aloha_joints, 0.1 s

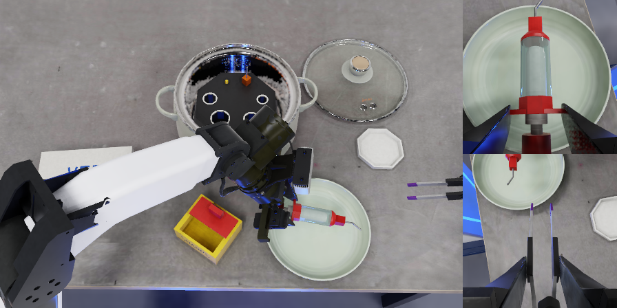R joints -26 91 87 -93 -27 -108, 256 -337 188, 6 46 -89, 98 -18 -3, 28. L joints -49 112 85 -40 24 45, 248 -84 82, -10 -54 -84, -99 15 2, 44. Camera -1 5 754, 47 2 -88, 4 -100 0
[-0.850, 1.951, 1.483, -0.691, 0.419, 0.788, 0.50, -0.448, 1.583, 1.517, -1.629, -0.477, -1.879, 0.32]

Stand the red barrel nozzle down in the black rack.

[-0.848, 1.942, 1.487, -0.683, 0.411, 0.784, 0.34, -0.448, 1.583, 1.517, -1.629, -0.477, -1.879, 0.32]
